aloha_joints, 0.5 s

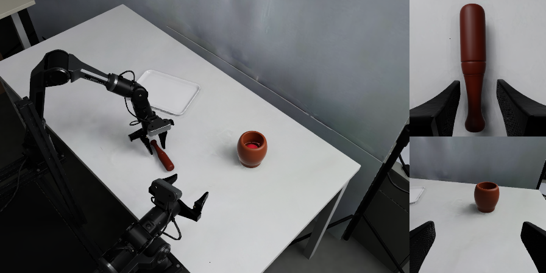R joints 10 0 -1 21 19 -22, 178 -261 181, 97 17 -20, 17 -99 0, 100. L joints -30 111 -69 -28 44 88, 279 15 30, -15 -40 -90, -96 28 4, 42. Camera -238 -727 1132, 46 45 -76, 70 -72 0
[-0.525, 1.941, -1.199, -0.486, 0.775, 1.527, 0.43, 0.177, 0.000, -0.017, 0.364, 0.326, -0.381, 1.00]

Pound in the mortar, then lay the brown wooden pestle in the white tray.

[-0.530, 1.962, -1.178, -0.496, 0.716, 1.544, 0.42, 0.177, 0.000, -0.017, 0.364, 0.326, -0.381, 1.00]
